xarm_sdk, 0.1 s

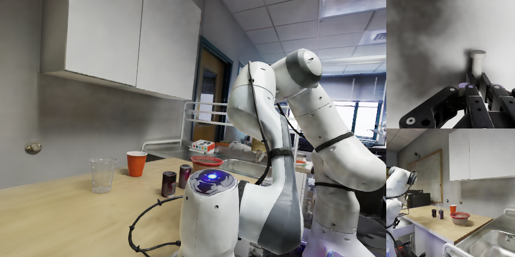R 194 482 31, -3 -2 -100, -99 -12 3, 13. Camera 85 741 464, 54 -84 -6, -83 -54 9
arm.set_servo_cartesian([194.3, 481.7, 31.4, 178.0, -1.2, -83.1])
arm.set_gripper_position(121)

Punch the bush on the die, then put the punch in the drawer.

arm.set_servo_cartesian([199.5, 489.5, 28.5, 179.6, 0.1, -82.6])
arm.set_gripper_position(2)
